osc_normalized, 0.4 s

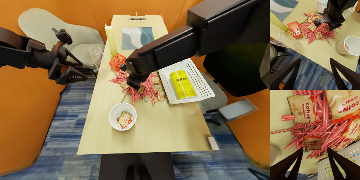R 482 -14 55, 1 -15 -99, 80 -60 10, 66. L 464 226 187, 29 -55 -79, -88 -47 1, 82. Base. Camera 221 24 443, 51 -2 -86, -2 -100 1

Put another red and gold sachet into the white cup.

[-0.035, -0.003, -0.081, -0.017, 0.006, 0.027, -0.35, 0.000, 0.000, 0.000, 0.000, 0.000, 0.000, -0.63, 0.000, 0.000, 0.000]
